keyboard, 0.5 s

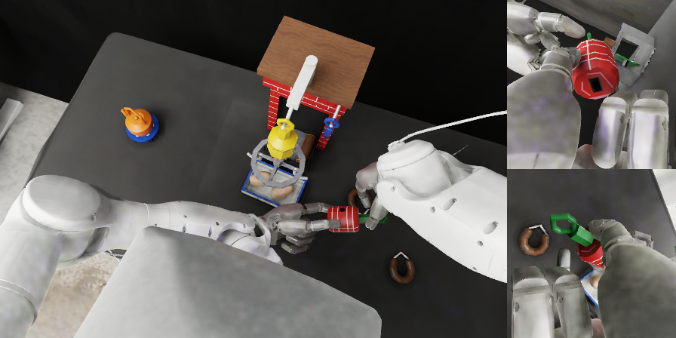R 235 702 141, 18 86 -48, -14 -46 -88, 40, tips -49 -74 197, -47 -120 197, -22 -77 96, -3 -81 91, 17 -87 82. L 172 738 129, 94 -26 -21, 33 86 40, 50, tips -47 74 197, -47 135 197, -17 82 97, 2 84 90, 22 86 82. Camera 875, 0 95 32, 100 0 0

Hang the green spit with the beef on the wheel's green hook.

R> a46 r6 s1 i15 q20 l1 z34 thumb -7 16 2 index -8 -20 1 L> x46
